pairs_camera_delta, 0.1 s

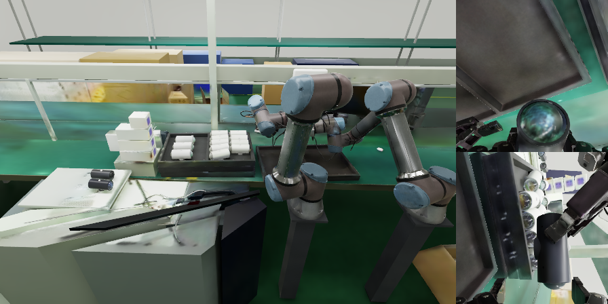R 336 -125 1460, -94 9 33, -23 -89 -39, 75. L 248 -122 1429, 38 37 85, -85 -22 48, 49. Camera 796, 0 -85 -53

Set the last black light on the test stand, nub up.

R: position x=+90 y=-8 z=-33 rotation rx=+0.1 ry=-0.1 rz=-0.1 | L: position x=-98 y=-3 z=-33 rotation rx=+0.0 ry=-8.2 rz=-5.1 grip=-41
